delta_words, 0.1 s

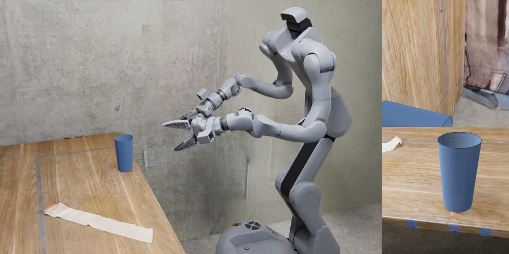R -38 726 2012, -76 50 -41, -47 0 88, 118. L -88 666 1695, -92 32 23, -36 -93 -11, 119. Base. Camera 912, 0 34 94, 100 0 0

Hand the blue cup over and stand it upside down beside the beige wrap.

R right 0 tipaway 0 B510500500
